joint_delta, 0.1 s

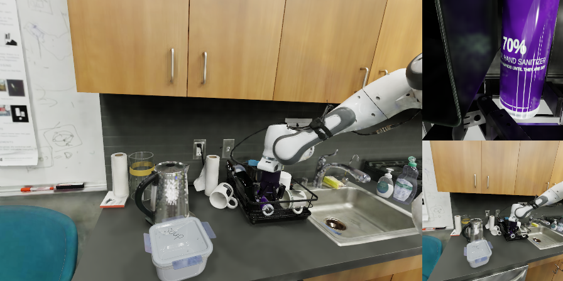R joints -68 41 56 -119 -40 132 -143, 547 -108 200, -6 10 -99, -40 -91 -7, 60. Camera 55 516 670, 80 -54 -26, -55 -84 6

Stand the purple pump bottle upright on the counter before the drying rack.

R496495502495499504501459
